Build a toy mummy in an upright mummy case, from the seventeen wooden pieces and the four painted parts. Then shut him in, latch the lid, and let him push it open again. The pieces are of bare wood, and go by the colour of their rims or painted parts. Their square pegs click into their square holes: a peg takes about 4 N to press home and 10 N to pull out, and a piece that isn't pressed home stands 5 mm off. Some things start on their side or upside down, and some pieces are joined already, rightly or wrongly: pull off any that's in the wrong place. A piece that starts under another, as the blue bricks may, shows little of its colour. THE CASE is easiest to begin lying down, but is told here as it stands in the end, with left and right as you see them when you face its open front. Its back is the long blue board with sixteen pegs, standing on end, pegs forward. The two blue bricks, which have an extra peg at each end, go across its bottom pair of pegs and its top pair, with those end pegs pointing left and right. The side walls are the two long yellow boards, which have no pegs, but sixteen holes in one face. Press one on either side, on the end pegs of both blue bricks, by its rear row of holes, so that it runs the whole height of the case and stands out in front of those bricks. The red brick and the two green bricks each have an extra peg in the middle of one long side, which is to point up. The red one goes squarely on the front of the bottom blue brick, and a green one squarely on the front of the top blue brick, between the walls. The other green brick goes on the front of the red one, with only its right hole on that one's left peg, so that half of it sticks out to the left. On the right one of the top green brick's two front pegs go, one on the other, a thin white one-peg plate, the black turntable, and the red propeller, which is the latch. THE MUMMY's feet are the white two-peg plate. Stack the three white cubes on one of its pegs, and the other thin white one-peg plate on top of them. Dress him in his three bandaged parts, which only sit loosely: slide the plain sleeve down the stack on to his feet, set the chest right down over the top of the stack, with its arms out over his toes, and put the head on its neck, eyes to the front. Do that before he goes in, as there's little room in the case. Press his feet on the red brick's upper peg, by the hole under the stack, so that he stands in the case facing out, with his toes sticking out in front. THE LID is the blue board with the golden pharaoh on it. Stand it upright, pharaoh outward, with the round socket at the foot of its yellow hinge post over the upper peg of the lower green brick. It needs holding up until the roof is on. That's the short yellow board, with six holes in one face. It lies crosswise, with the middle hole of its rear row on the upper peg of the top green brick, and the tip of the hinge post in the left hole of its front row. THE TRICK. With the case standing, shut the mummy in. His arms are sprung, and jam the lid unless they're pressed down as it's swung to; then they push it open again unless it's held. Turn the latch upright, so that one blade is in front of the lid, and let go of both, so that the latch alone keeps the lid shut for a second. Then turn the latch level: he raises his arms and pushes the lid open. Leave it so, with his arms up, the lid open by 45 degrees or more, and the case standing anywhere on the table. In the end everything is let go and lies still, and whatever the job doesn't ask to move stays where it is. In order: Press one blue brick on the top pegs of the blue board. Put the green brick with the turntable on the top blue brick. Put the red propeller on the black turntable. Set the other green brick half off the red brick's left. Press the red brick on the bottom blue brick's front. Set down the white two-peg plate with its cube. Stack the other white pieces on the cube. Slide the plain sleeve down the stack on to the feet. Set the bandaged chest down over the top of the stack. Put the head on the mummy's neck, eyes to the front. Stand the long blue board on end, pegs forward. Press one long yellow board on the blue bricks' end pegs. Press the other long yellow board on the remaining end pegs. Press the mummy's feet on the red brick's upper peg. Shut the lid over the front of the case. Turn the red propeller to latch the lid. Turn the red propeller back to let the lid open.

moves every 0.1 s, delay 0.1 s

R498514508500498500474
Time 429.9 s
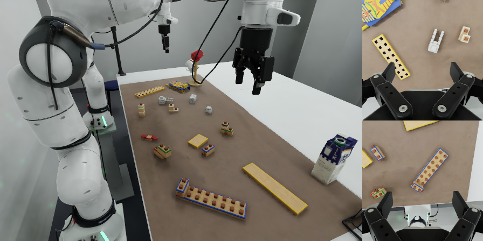C532 R547561382500600498525498403087e437526357 L476579585503600503521502402088e361527544

R496527515500496500474
R492549527500493500476
R488564536501490500493
R482573540501489500500
R478575540502488499500
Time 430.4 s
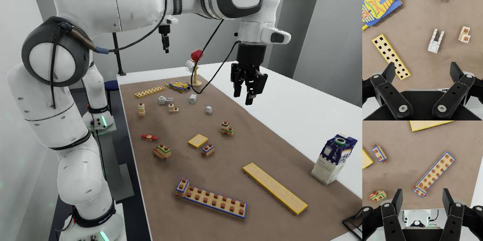C532 R547575390499600497532498405062e437526358 L476579585503600503521502402088e361527544

R476573538502488499500
R475572537503488499500
R476571537503488499500
R477571538503488499500
R478571539503488499500
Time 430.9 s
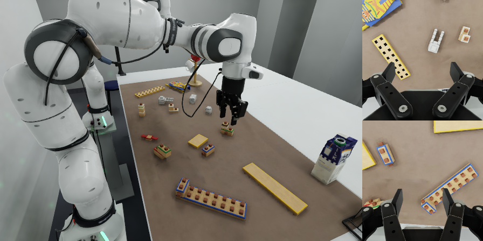C532 R541607407499600497546498411062e435526360 L476579585503600503521502402088e361527544

R481571540503487500500
R483573541503487500500
R486574542503488501500
R487575543503488501500
R488575543503488501500
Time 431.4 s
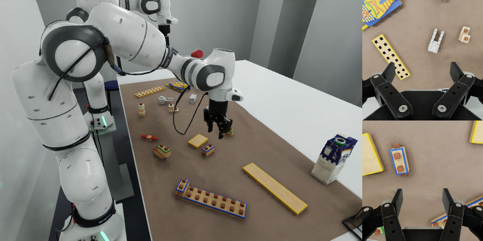C532 R535634423500600498560498420062e440528365 L476579585503600503521502402088e361527544

R490562536503490501500
R492549529502492501500
R496527518502495501500
R498511510502497500500
R500501505502498500500
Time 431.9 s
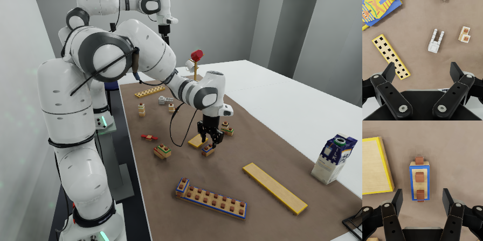C532 R532653432499600498567499425062e448531372 L476579585503600503521502402088e361527544

R501496504
R501496503
R501496503
R500496503
R500497502
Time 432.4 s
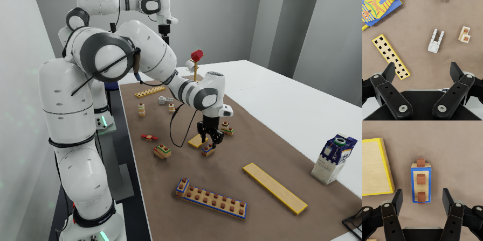C532 R532653433499600498567499426062e448531372 L476579585503600503521502402088e361527544

R500497501
R500498500
hold
hold
hold
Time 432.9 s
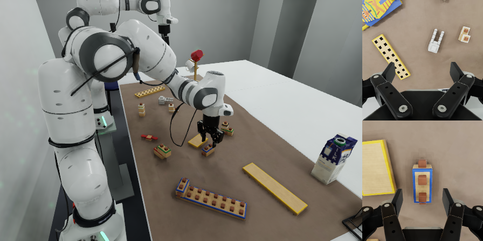C532 R532652433499600500568500426062e448531372 L476579585503600503521502402088e361527544

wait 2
R499513499
R499524499
R499532500
R500530500
R500529500
R501526500
R501523500500501500500
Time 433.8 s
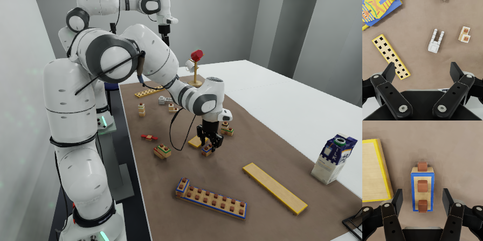C532 R532660433499600500568501426062e451532374 L476579585503600503521502402088e361527544

R501521500
R501520500
R500519500
R500518501
R500518501
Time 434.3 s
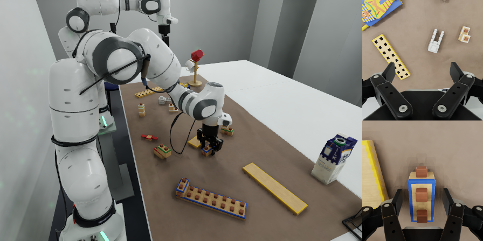C532 R532664433499600500567501426062e453533375 L476579585503600503521502402088e361527544

R500516500
R500513500
R499513500
R499513500
R499513500
R499513500
R499513500
R499512500
R499512499
R499498499
R498483498
R498483498
R498483498
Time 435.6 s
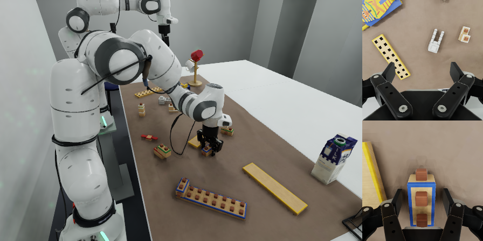C532 R533664433499600501567501426062e453533375 L476579585503600503521502402088e361527544

R498487498
R498492498
R498495498
R498495498
R498495499
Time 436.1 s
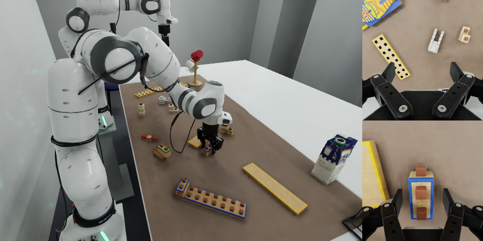C532 R532662433499600500567501426062e452533374 L476579585503600503521502402088e361527544

R499495500
R500497500
hold
hold
hold
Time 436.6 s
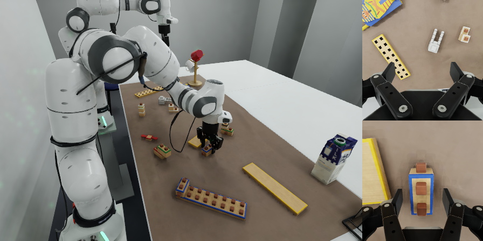C532 R532661432499600500567501426062e451532374 L476579585503600503521502402088e361527544

R501501501500501499460
R501501501500501499460
R501501501500500499460
R501501501500500499460
R501501500500500500468
